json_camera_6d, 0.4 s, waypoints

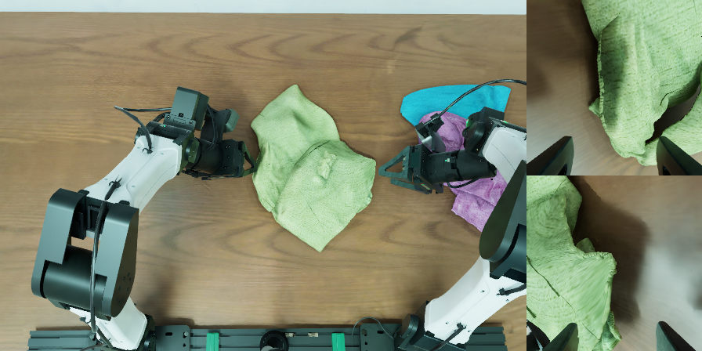R 260 -2 914, -72 12 68, 67 37 65, 46. L -42 -17 895, 60 16 79, 80 -6 -60, 51. Camera 908, 2 -33 -94
{"right": {"position": [0.260, -0.002, 0.914], "rotation": [0.171, -0.923, 0.344, 0.671, 0.365, 0.646], "gripper": 0.046}, "left": {"position": [-0.042, -0.017, 0.895], "rotation": [0.046, -0.985, 0.166, 0.801, -0.063, -0.595], "gripper": 0.051}}

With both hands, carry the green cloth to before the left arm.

{"right": {"position": [0.263, -0.016, 0.899], "rotation": [0.185, -0.940, 0.286, 0.667, 0.333, 0.666], "gripper": 0.046}, "left": {"position": [-0.037, -0.020, 0.894], "rotation": [0.049, -0.987, 0.156, 0.794, -0.056, -0.606], "gripper": 0.050}}
